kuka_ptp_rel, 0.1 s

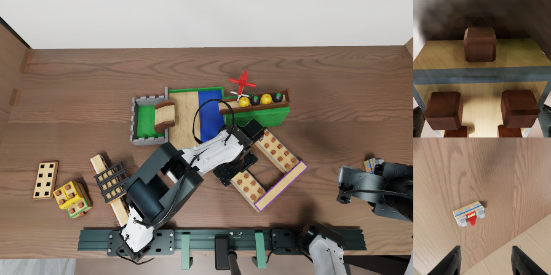R joints -28 50 75 -85 0 -109, 148 -329 296, 44 -24 -87, 87 -11 47, 38. L joints -49 120 77 -48 15 -87, 215 -53 27, -20 -17 -97, 63 -78 0, 89. Camera 60 37 806, 34 2 -94, 0 -100 -2

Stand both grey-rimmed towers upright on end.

R: GRIP(37.1)
L: GRIP(85.5)
